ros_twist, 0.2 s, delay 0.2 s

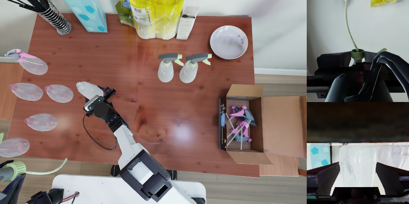R 465 187 42, 66 70 -28, -73 69 1, 72. L 231 82 479, 79 -60 -8, 61 79 1, 28. Camera 310 -146 713, 18 7 -98, 6 -100 -6

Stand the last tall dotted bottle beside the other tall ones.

right_twist: {linear: {x: -0.084, y: -0.080, z: 0.068}, angular: {x: -0.03, y: 0.02, z: -0.04}}
right_gripper: {position: 0.031}
left_twist: {linear: {x: 0.000, y: 0.000, z: 0.000}, angular: {x: 0.00, y: 0.00, z: 0.00}}
left_gripper: {position: 0.000}
